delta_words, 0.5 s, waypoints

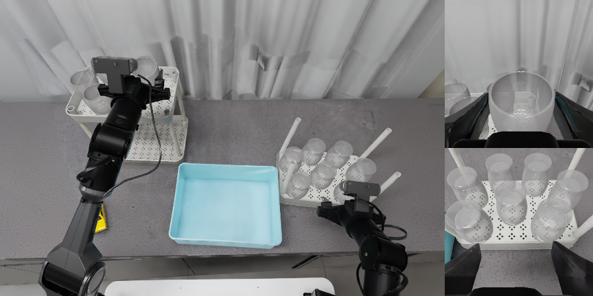R 322 692 247, 10 71 70, 99 -1 -13, 81. L -188 450 487, 8 20 98, 100 0 -8, 70. Camera 852, 0 85 52, 100 0 0

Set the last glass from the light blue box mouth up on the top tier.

R right 68 down 12 away 47 tipaway 7 cw 11 tipright 2 open 1 L right 3 down 54 away 51 tipaway 0 close 10
